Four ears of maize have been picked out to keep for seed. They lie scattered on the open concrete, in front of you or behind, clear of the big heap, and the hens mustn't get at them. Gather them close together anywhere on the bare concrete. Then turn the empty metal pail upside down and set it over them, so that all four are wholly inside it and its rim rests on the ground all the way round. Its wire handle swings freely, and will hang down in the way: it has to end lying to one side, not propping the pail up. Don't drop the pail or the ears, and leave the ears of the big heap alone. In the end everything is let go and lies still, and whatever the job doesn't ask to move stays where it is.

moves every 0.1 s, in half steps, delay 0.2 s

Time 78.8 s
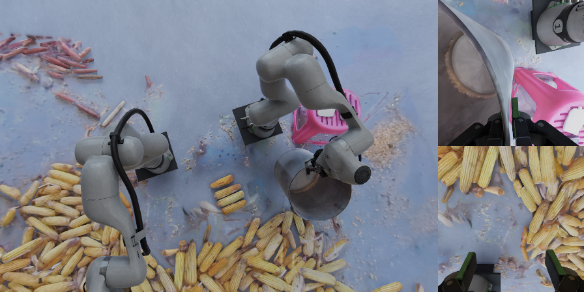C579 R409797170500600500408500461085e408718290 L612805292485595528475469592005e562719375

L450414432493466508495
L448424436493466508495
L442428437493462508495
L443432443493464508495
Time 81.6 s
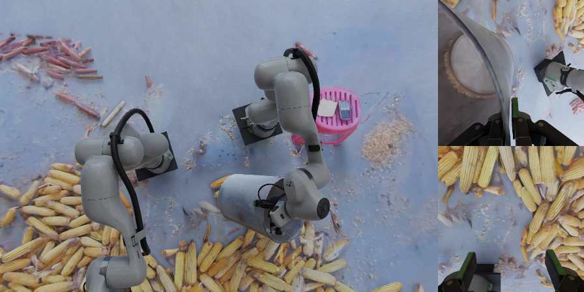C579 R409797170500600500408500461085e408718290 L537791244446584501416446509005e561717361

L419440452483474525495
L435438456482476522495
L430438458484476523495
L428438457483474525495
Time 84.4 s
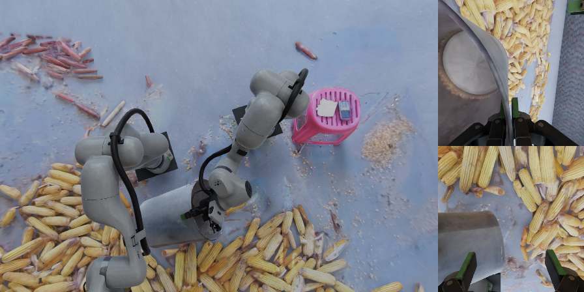C579 R409797170500600500408500461085e408718290 L459804230420549466454413481005e555719341

L440464436480484521495
L453454439483486517495
L448458439483486517495
L446458438481486519495
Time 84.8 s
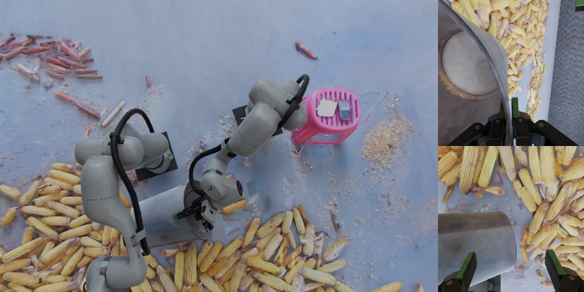C579 R409797170500600500408500461085e408718290 L450810229418545464459411482005e553722331

L446456438480486518495
L457446439481488516495
L463442438481488516495
L472436439482488515495
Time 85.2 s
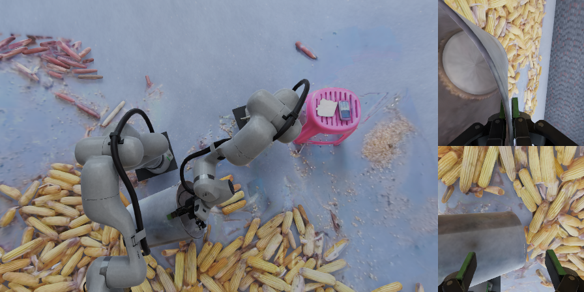C579 R409797170500600500408500461085e408718290 L440818229417541462462409482005e550727321

L477432437482488515495
L480426439482488515495
L484422441482488515495
L491414445483488513495
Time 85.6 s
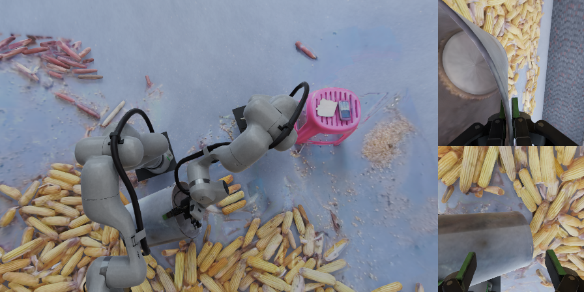C579 R409797170500600500408500461085e408718290 L436823228417540461464408483005e548730316

L492412446483490513495
L492410446485490514495
L492412446484490516495
L490414447484488516495
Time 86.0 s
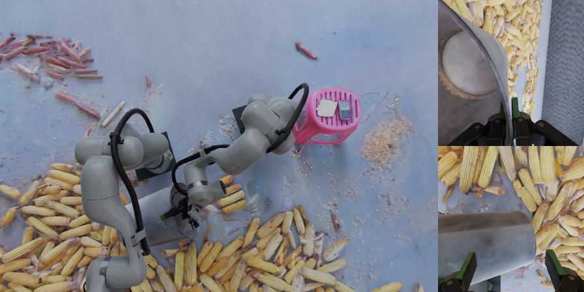C579 R409797170500600500408500461085e408718290 L433824228417539461465408483005e547732314

L493414449482490515495
L495412450483490513495
L499412451483492513495
L504412451483492513495
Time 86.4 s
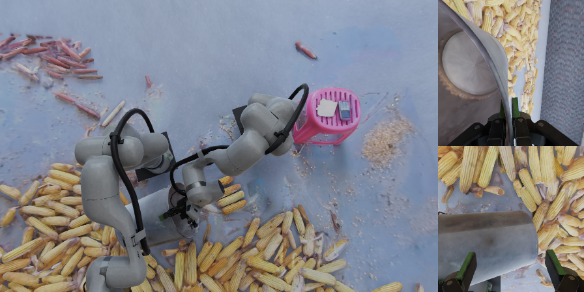C579 R409797170500600500408500461085e408718290 L432825227417538460466408483005e546733313

L507410450486492512495
L507410450486490512495
L508416456486492512495
L510432468488494509493
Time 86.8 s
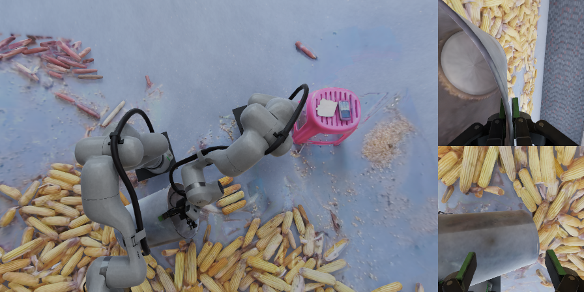C579 R409797170500600500408500461085e408718290 L431821224417535457468406485008e546733313

L510454487491496507491
L506478501498498503491
L502498513502500501491
L500512516
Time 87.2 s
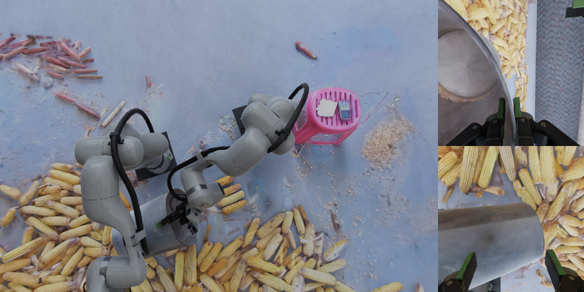C579 R409797170500600500408500461085e408718290 L432812219417529453472404489010e547732314

L500518516
L500514512
L499506506
hold
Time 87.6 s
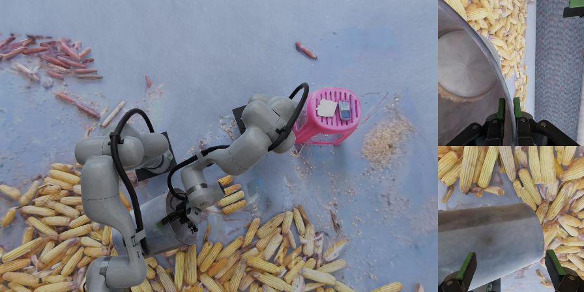C579 R409797170500600500408500461085e408718290 L433814221417531454471405488010e547731315

L497492498
L498492496
L498494496
L499496497
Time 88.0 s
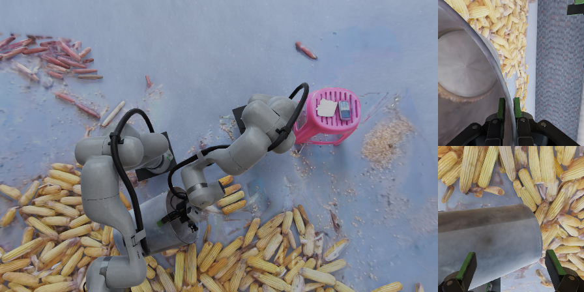C579 R409797170500600500408500461085e408718290 L432814222417530454472405488010e547731315

L499498497
hold
hold
hold
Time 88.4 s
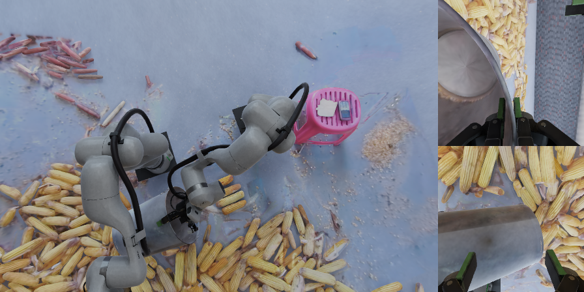C579 R409797170500600500408500461085e408718290 L432814221417530454472405488010e547731315

L499520497
L499540497499498497491
L503556499
L506572501498498499491
L514576504496498502491
L521574508
L532564512495500504491
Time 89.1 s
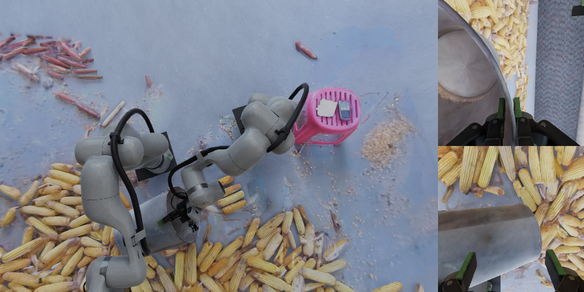C579 R409797170500600500408500461085e408718290 L433821222417530453473405487010e547732313

L541554517493500503491
L548546522492500505491
L554550527493498503491
L560554532495498501490
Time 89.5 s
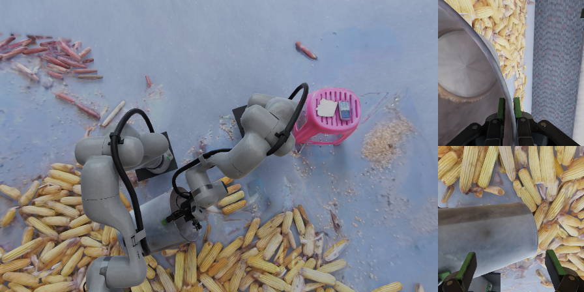C579 R409797170500600500408500461085e408718290 L437826222416525453477403489010e548733312

L563556535495498501490
L566560537
L571564538497498498490
L571566538496498500491
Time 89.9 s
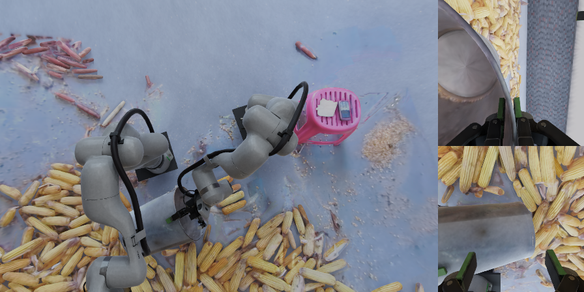C579 R409797170500600500408500461085e408718290 L442829224414520452482402491010e550732312

L570568539496498500491
L557558534
L553556532497498498492
L547554531497500498493
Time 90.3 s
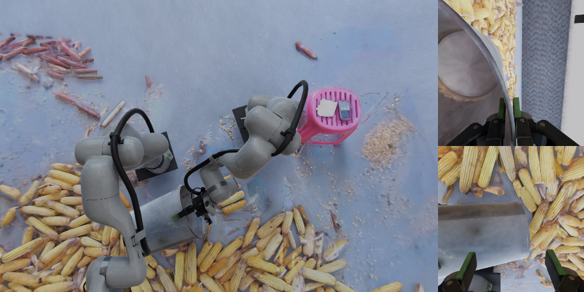C579 R409797170500600500408500461085e408718290 L449834227414516452486401492008e552732312

L545554529496500500493
L537550527
L534550525
L530548525498500496493
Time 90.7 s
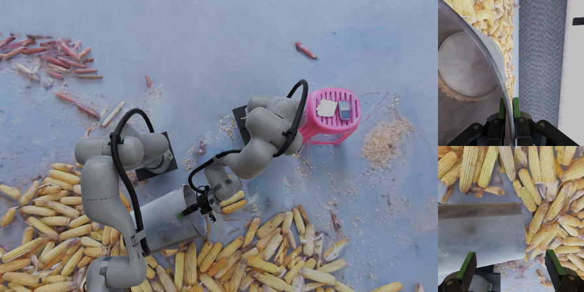C579 R409797170500600500408500461085e408718290 L453836228414513451489401493007e553732311

L530550525497502498493
L531552526
L531554526497502498493
L525550524
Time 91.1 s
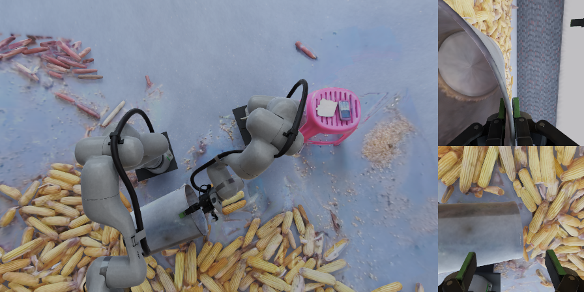C579 R409797170500600500408500461085e408718290 L455837229414511451491401494007e553733310

L522546522
L519546523499502495493
L517546522499502495493
L517546522499502495493
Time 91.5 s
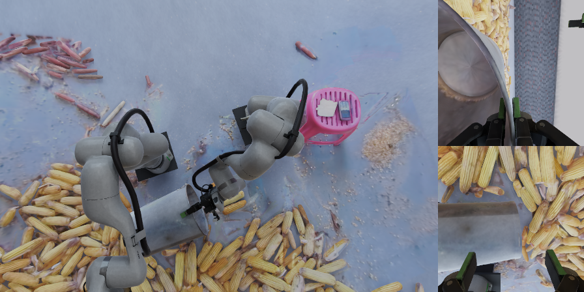C579 R409797170500600500408500461085e408718290 L456838229414510451492400495008e554733310

L517546522499502495493
L515546521500502493493
L513546517501500491492
L511546513502500492492
L509546512503500490492
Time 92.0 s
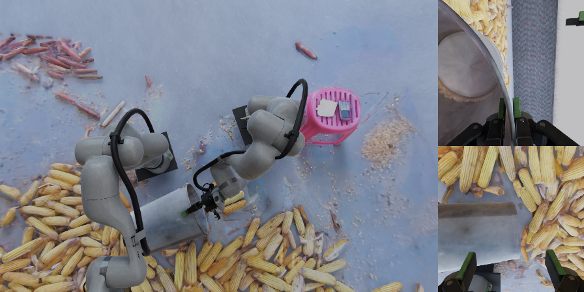C579 R409797170500600500408500461085e408718290 L456838231413508451493400497009e554733310

L510546511505500491492
L510546511505500491492
L510546511505500491492
L528546515503500495492
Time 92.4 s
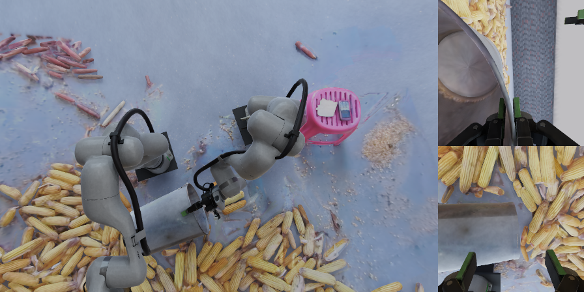C579 R409797170500600500408500461085e408718290 L456838231413508451493400498009e554733310

L545546518501500498492
L564544525500500504492
L575544526499498506491
L583544529498496511491
L586546531497496512491
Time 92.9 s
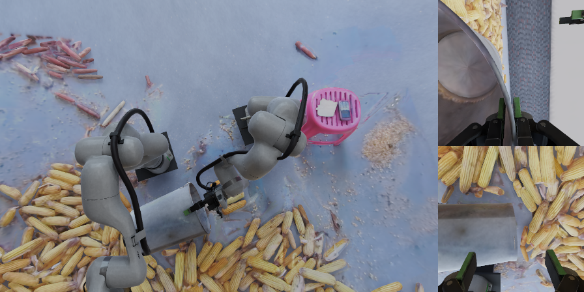C579 R409797170500600500408500461085e408718290 L461837233412501452498400500009e556733309

R510502515501500498500 L587548534497494512491
R520504528501500494500 L584552534496494514491
R539506551503498490500 L580552534496494514491
R555508575505498487500 L577552535498494515492
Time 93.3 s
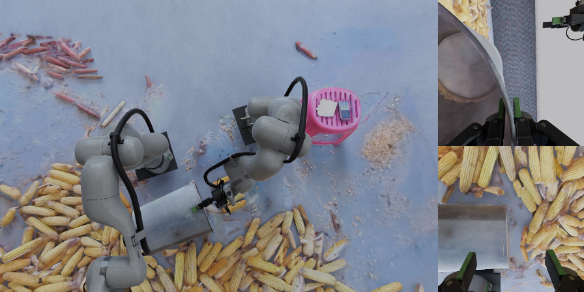C579 R409797170500600501408500461085e408718290 L472837236414489451510401506009e561736305

R553504571503500488500 L557550525500496507492
R560504583502502485500 L551546524500496507492
R565504590503502483500 L547544523500496507492
R565506590504502481500 L542542523500496507492
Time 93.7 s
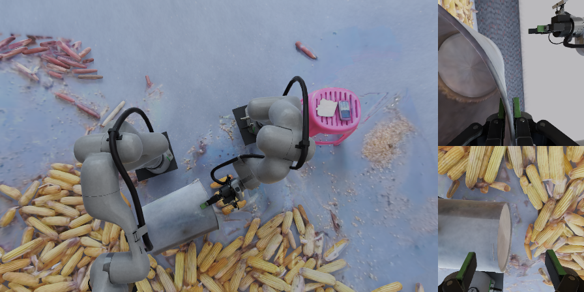C579 R414798176502600503409503459085e406718294 L481839240416478450519402510008e565740300

R569506595505502480500 L548542524499496509492
R571506599505502480500 L554542523500496512492
R567506594504504481500 L553542520501496510492
R571506596504504481500 L555542521501494510492
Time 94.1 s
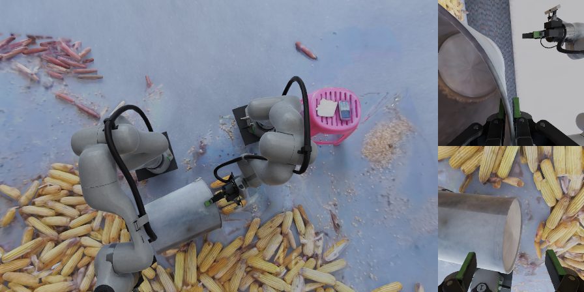C579 R422799186508600506410510458085e403717301 L486839243418470451526404514008e568744296

R573506600504504481500 L555542521501494510493
R567506594506504483500 L550540521499494509493
R568506597506504483500 L552540522499496509493
R569508599506504483500 L552538522498496511494
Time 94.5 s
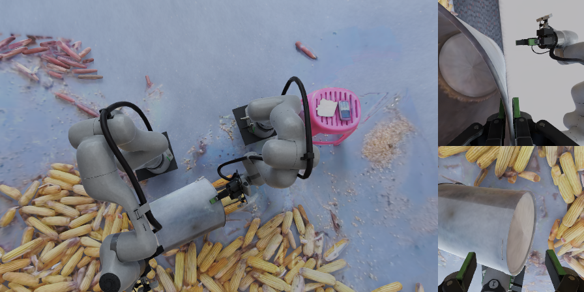C579 R430800196514599508411516457085e400718308 L493841246422463450533407517007e572750291

R566508593506504483500 L547536519498496511494
R566508596504502481500 L547534519497498512495
R566506596504502481500 L545534518497498512495
R562506591504504481500 L542532516496500511495
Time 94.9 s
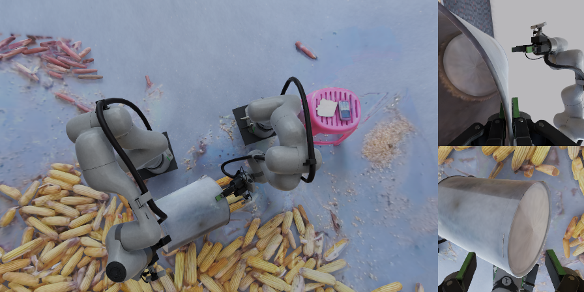C579 R439801208520597512413523457085e396719316 L500843250426456450539410520005e576757287

R556506585505504484500 L542532516496500511495
R549506574504506486500 L537530515496502511495
R544504563503506488500 L534528513496502511495
R539504556502506489500 L528528512497502510495
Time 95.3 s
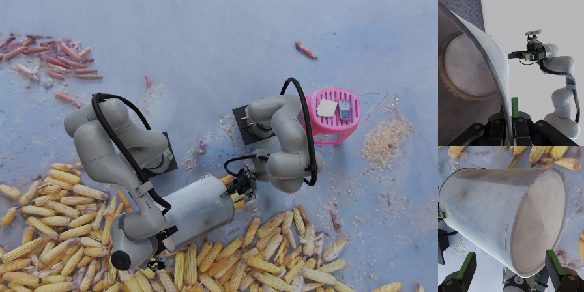C579 R446802217525596514415529457085e393721321 L506845253429450451545414523005e580764284

R532504545501506491500 L520524510499502506495
R527504537501506491500 L516522508497502505495
R524504533500506493500 L515522509497502505495
R524504531500506493500 L515522509
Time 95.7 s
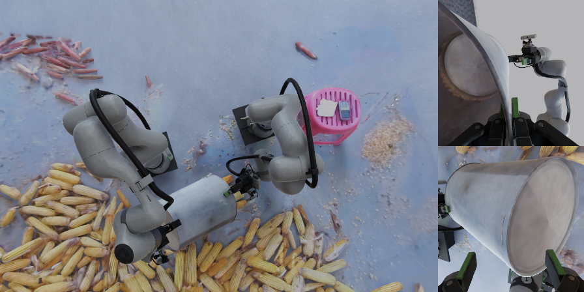C579 R449802221527595515415531457085e391722324 L509846254431447451548416524005e581769282

R525504529500506493500 L518522509497502505495
R526502530500506493500 L520522510497502505495
R524502526500506493500 L516520508
R520502521500506493500 L512518507
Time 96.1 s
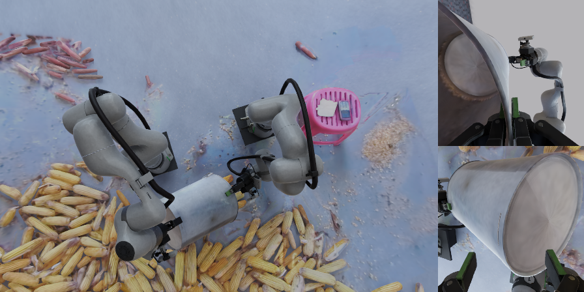C579 R450802224528595516416532457085e390723325 L512848255432444453551418525005e583772281

R517502517500506493500 L507516504
R516504516499506495500 L502514504
R515504514499506495500 L501512503
R515504514499506495500 L501512503
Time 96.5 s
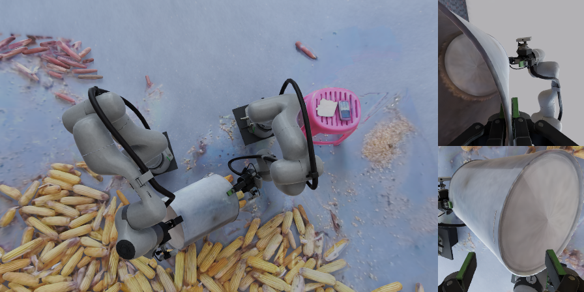C579 R451802225529594516416533457085e389723326 L513848255433443453552419526005e583774280

R512502512500506496500 L501512503
R508500510 L499512502
R504500505 L499510502
L497510501
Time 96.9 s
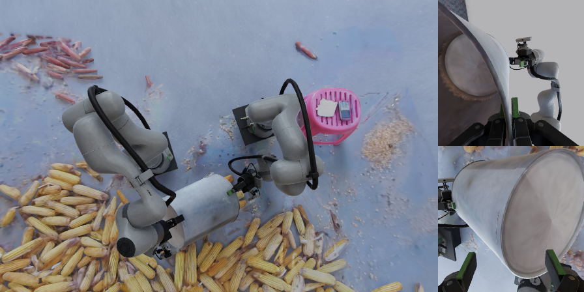C579 R452803226531594516416535459085e389724327 L513848256433442453552419526005e584774280

L495510501
L495510501
L495510501
L495510501
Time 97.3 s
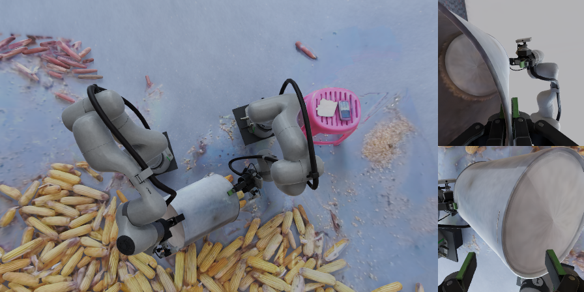C579 R453803227531594515416535459085e388724328 L513849256433442453552419526005e584775280

L495510501
L495510501
L495510501
L495510501
L495510501
L495510501
L495510501
R498498496 L495510501
R498498496 L495510501
R499496497 L495510501
R499496497 L495510501
L495510501
L495510501
L495508501
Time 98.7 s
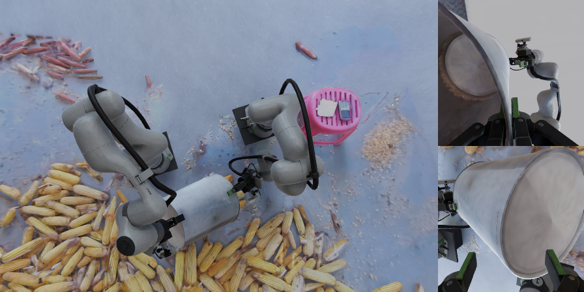C579 R453802226531594515415535460085e389724327 L513849256433442453552419526005e584775280

L495510501
L495510501
R505518503 L495510501
R510536503 L495510501
R517556506500496500500 L495508501
R522572506 L495508501
R524568510 L495508501
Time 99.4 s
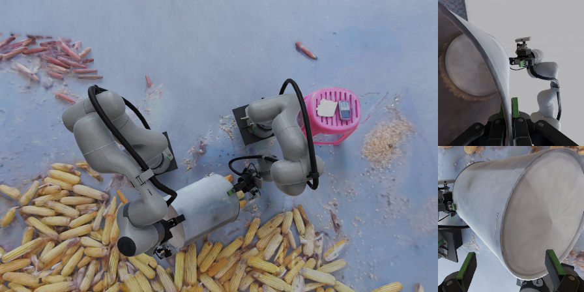C579 R454806226531594516415534460085e390723326 L513849256433442453552419526005e584775280

R525556513 L495508501
R528540515 L495508501
R530530516 L495508501
R524520514 L495508501
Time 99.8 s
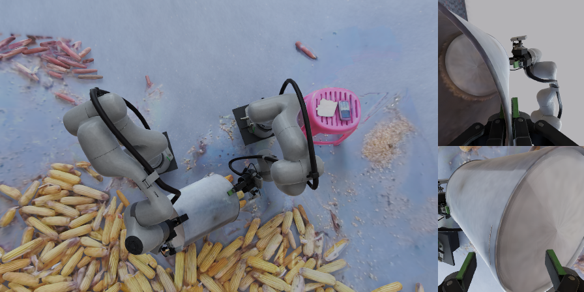C579 R456814227530594517415534459085e391722324 L513849256433442453552419526005e584775280

R516514512 L495508501
R511510509 L495508501501500498540
R509508508 L495508501501500498540
R509508508 L495508501503500499540
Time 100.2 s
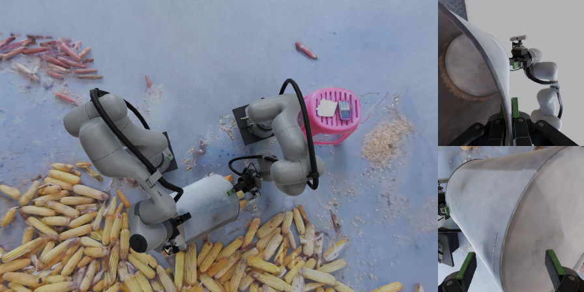C579 R458815227530594516416534459086e392722323 L514849256433442453552419526012e584775280

R510506511 L493502500503502499540
R509506512 L491498499500502500534
R511506513 L492494498500502500525
R511506513 L492494498500502500515
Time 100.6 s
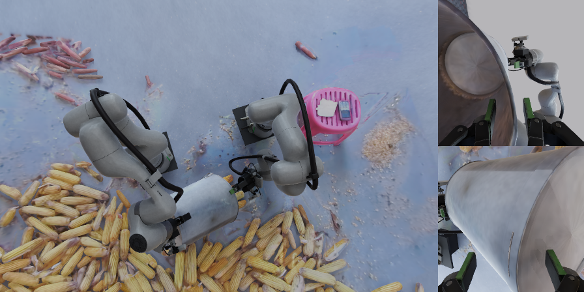C579 R458815227530594516415534459086e392722323 L514850256433443452552418526045e584776280

R511506513 L492494498500502500506
R511506513 L494496499
R511506513 L496496500
R511506513
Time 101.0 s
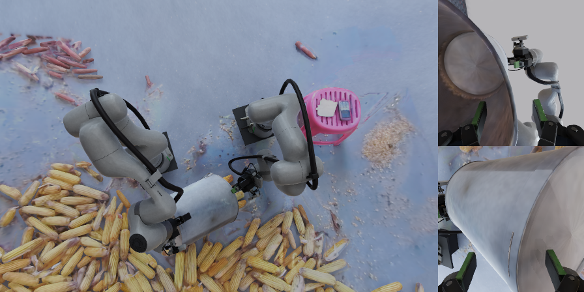C579 R458815227530594516415534459086e392722323 L513850256433442453552419526060e584776280

R510506515
R510506515
R510506515
R510506515
R510506515 L511506504505500491526
R510506515 L523516512508500486526
R510506515 L547530523515500474522
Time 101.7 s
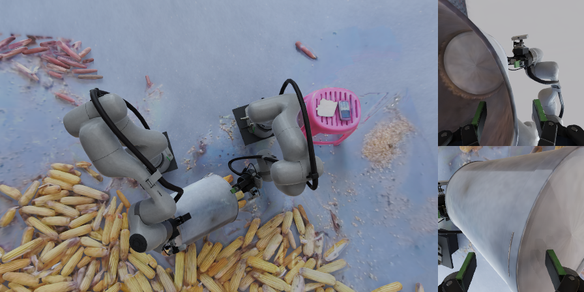C579 R458815227530594516415534459086e392722323 L513851256432444453551418526069e584774280

R511506513 L568540531521500466513
R511506513 L558528528516500473500
R511506513 L567516528515500474500
R510506515 L573510530514502473500
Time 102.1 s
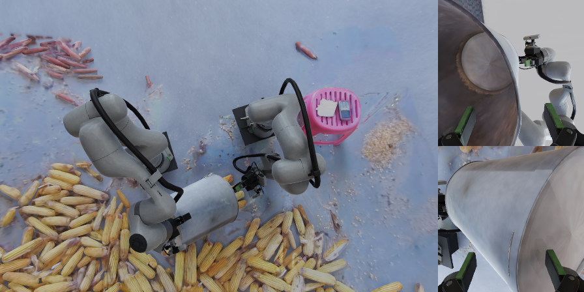C579 R458815227530594516415534459086e392722323 L519857258426457449539410520086e585770282

R510506515 L574508528513504475500
R512506514 L586498524511504478500
R514504515498498499500 L592488518510504480500
R517504517 L598484515510504483500
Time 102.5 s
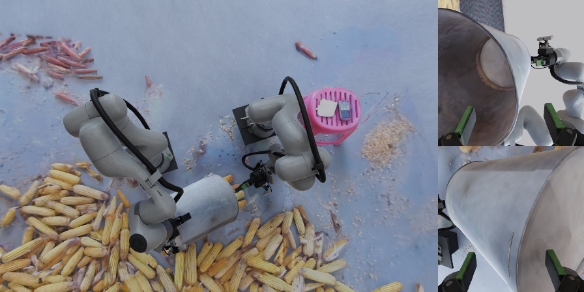C579 R458815227530594515415534459086e391722323 L531859261420471448526404514086e588761287

R516504519 L581484513508504486500
R518504520499500502500 L581484513507504488500
R520504521 L582486514508506486500
R522504522498500503500 L591488515509506485500
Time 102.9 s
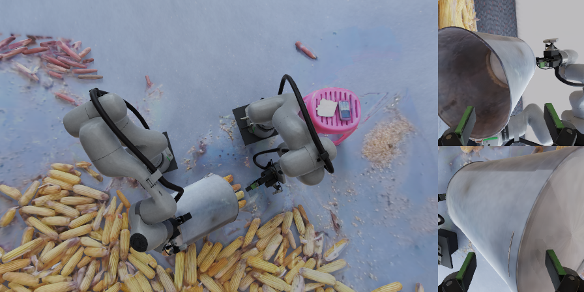C579 R459815227530594515416533458086e391722323 L542858261417479448518402510086e590754292

R520504521 L579488512507506488500
R520504521498500503500 L582488512507506488500
R520504521498502503500 L584490511508506486500
R522504522499502506500 L595492513509506485500
